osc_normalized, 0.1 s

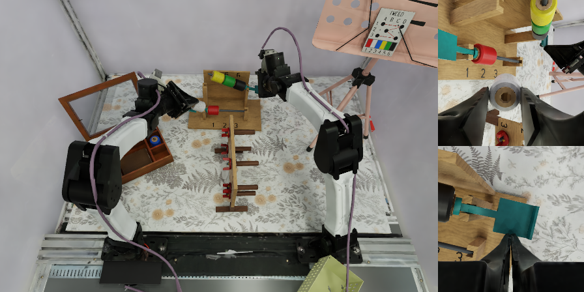R 556 -116 131, 70 18 -69, 21 -98 -4, 1. L 461 143 176, 75 -52 -41, 3 -59 81, 37. Camera -125 44 896, 50 0 -87, 1 -100 1

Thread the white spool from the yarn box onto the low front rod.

[0.023, 0.064, 0.105, 0.142, -0.003, -0.042, 0.58, 0.024, -0.071, 0.034, -0.176, 0.043, -0.038, 0.51]
